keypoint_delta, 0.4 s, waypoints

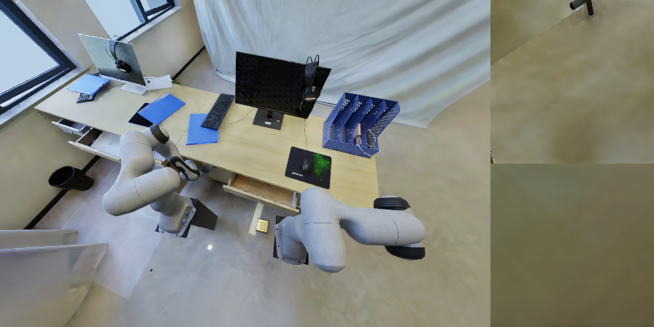R 560 1113 284, -1 28 96, -65 -73 20, 0. L -262 1112 563, 86 23 45, -45 77 45, 0. Camera 867, 0 88 47, 100 0 0

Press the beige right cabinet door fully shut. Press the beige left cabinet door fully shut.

R494512510513487504511489504 L511507507498502502498502502
